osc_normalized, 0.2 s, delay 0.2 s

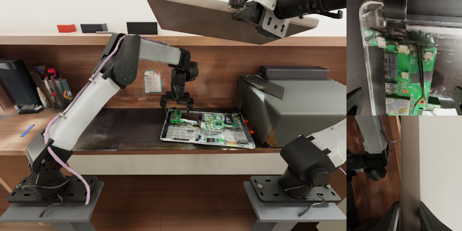R 141 -135 420, 88 44 -18, 29 -18 94, 17. L 366 -12 38, 3 4 -100, -6 -100 -4, 89. Camera -249 2 417, 84 0 -54, 0 -100 0

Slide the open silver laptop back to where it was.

[0.000, 0.000, 0.000, 0.000, 0.000, 0.000, 1.00, -0.004, 0.002, -0.022, -0.005, -0.005, 0.000, -1.00]
